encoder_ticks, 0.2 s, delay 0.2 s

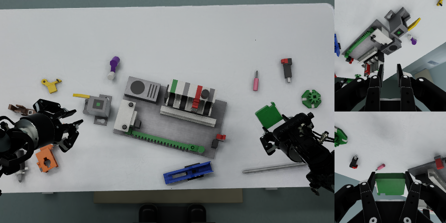R joints 105 -42 -65 107 -71 -9 -15, 383 -278 117, 53 16 -83, -51 85 -17, 60. L joints -124 66 50 -102 -85 23 28, 379 253 259, 37 -43 -83, 83 55 9, 27. Camera 186 27 1243, 21 0 -98, -1 -100 0
3238,1568,1307,3265,1243,1942,1873,60,637,2800,2612,890,1081,2307,2368,27

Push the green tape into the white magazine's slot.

3254,1644,1341,3325,1065,1907,1773,19,692,2783,2573,961,807,2354,2411,28
